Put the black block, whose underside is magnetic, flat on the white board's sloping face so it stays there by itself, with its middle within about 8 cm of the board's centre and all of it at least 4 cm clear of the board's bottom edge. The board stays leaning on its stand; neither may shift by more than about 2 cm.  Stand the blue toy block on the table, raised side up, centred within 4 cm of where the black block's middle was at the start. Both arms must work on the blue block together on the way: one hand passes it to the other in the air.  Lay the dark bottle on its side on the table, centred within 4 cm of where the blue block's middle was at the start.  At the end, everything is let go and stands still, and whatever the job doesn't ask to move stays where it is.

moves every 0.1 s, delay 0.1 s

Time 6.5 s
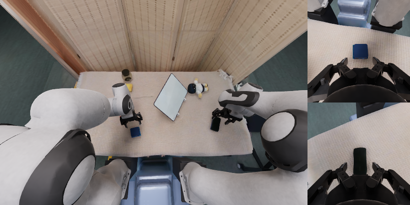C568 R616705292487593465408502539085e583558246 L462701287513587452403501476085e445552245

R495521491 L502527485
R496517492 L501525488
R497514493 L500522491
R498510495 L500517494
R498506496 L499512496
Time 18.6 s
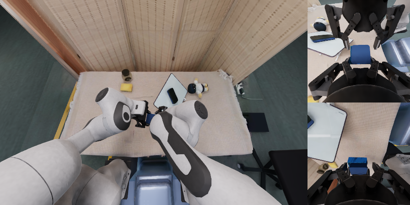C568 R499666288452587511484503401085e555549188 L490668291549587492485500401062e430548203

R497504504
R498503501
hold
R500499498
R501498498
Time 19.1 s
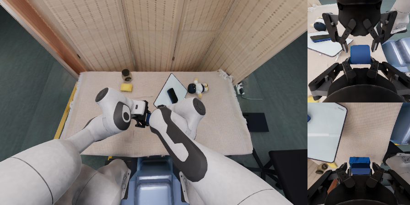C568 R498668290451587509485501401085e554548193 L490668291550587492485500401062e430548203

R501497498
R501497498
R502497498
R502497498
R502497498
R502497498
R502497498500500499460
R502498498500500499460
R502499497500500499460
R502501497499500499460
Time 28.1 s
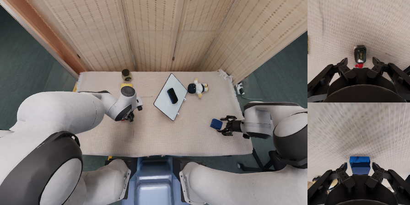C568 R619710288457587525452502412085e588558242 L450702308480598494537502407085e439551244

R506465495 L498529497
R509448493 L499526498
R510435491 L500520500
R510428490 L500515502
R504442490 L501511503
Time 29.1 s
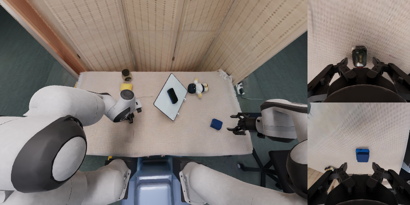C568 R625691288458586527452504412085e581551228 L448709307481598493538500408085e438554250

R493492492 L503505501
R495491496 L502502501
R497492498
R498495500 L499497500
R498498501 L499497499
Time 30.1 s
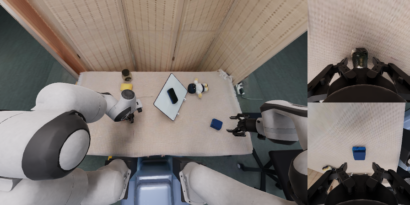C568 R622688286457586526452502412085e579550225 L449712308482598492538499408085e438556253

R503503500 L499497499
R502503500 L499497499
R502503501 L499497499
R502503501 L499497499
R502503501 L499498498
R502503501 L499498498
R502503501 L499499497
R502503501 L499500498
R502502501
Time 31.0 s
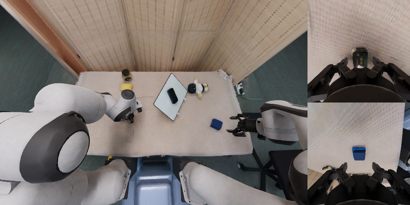C568 R622689285457587526452502412085e579550225 L449711308481598492538500408085e438555253

R502501502
R502500502
R501500502
hold
hold
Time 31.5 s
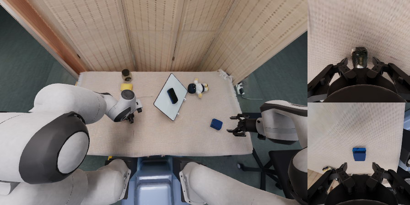C568 R623689286457587525452502412085e580550226 L449711307481598492538500408085e438555252

hold
hold
L500500500500499501460
L500500500500499501460
L500500500500499501460
L500500500500500500460
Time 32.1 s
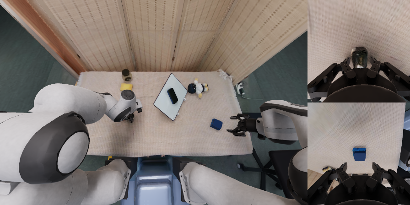C568 R623689286457587525452502412085e580550226 L449711307481598492538500408062e438555252

L500500500500500500460
L500500500500500500460
L500500500500500500460
L500500500500500500460
hold
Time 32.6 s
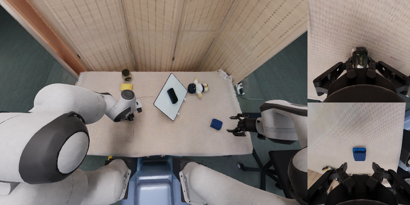C568 R623689286457587525452502412085e580550226 L449711307481598492539500408046e438555252

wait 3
L501491500
L501482499
L507473488500490500490
L514465476500481500490
L523468460500474500490
L529473449500469500490
L531484442500467500490
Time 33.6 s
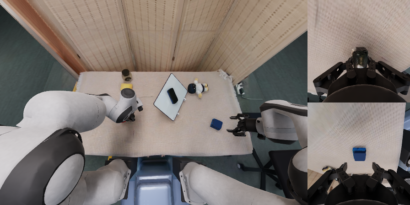C568 R623689286457587525452502412085e580550226 L452704302483598489555500417046e440551243

L531493441500466500490
L526502448500469500490
L522508457500472499490
L517513471501478498490
L513517482501483498490
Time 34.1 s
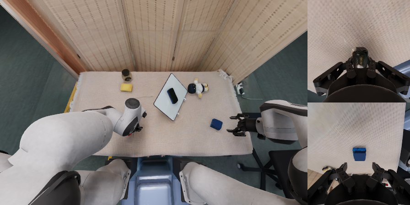C568 R623689286457587525452502412085e580550226 L462703283486597482582501443046e444548232

L509518491501489498490
L509520496500493497490
L509520499500496497490
L508520500499497497490
L506517501499498498490
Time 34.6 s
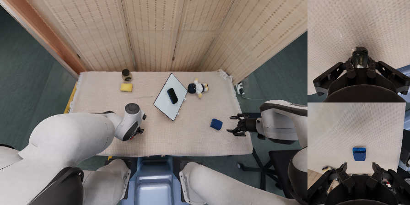C568 R623689286457587525452502412085e580550226 L463707279488598483588502453046e444549234

L505513502
L504510503
L505508505
L505507505
L505507505
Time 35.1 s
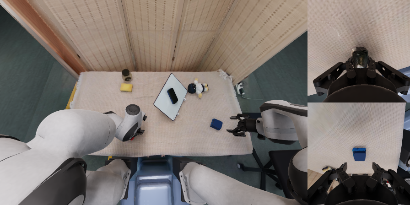C568 R623689286457587525452502412085e580550226 L463709278489598482589502454046e445550237

L504507504
L503506503
L501504502
L500502502
hold
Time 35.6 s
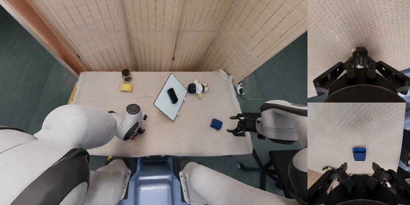C568 R623689286457587525452502412085e580550226 L465711279490598482589500454046e445551240

hold
hold
hold
hold
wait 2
L500500499500501500539
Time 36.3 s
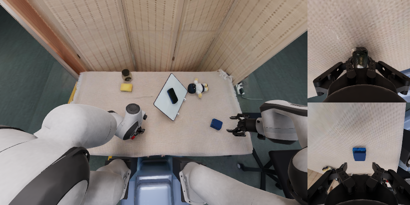C568 R623689286457587525452502412085e580550226 L464711279490598482589500455046e444551241

L500500499500501500539
L500500499500500500539
L500499499500500500533
L500499499500500500520
L500499499500500500508
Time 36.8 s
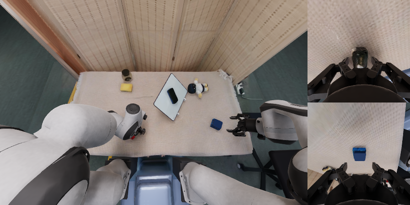C568 R623689286457587525452502412085e580550226 L464711279490598482589500454081e444551241

hold
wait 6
L500490500
L500481501
L501464502
L499448505
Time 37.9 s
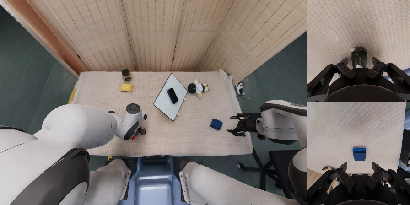C568 R623689286457587525452502412085e580550226 L465710279491598481589499455085e445550238

L499437507
L500431507
L502447503502502500500
L503465499
L504482495
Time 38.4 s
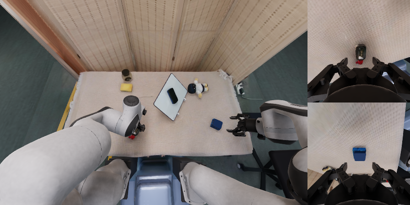C568 R623689286457587525452502412085e580550226 L464693282489598482589501455085e444547219

L504492493
L504496492
L504496492
L503496494
L501495497
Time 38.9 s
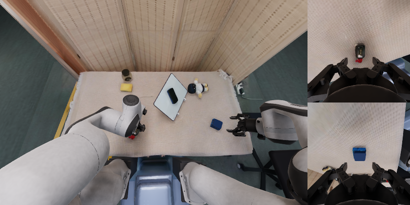C568 R623689286457587525452502412085e580550226 L465691282490598481589500454085e444547214

L499495499
L498496500
L498498500
hold
hold
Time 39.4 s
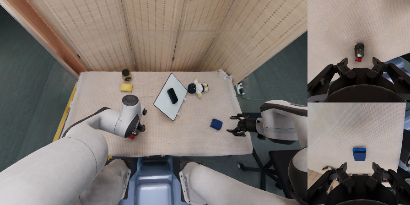C568 R623689286457587525452502412085e580550226 L465689281491598482589500454085e443547213

hold
hold
hold
hold
hold
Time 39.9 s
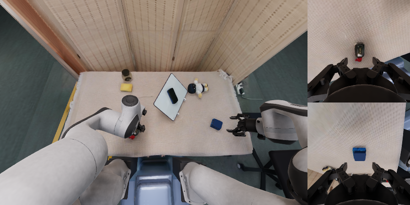C568 R623689286457587525452502412085e580550226 L465689281490598482589500454085e443547212

hold
hold
hold
hold
hold
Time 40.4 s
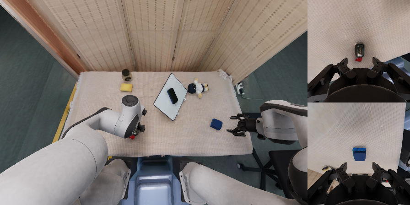C568 R623689286457587525452502412085e580550226 L465689281490598482589500454085e443547212

hold
hold
hold
hold
hold
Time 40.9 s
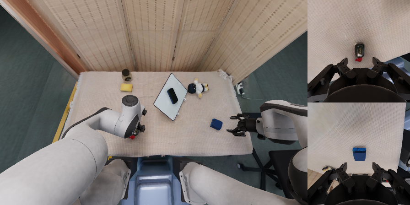C568 R623689286457587525452502412085e580550226 L465689281490598482589500454085e443547212

done
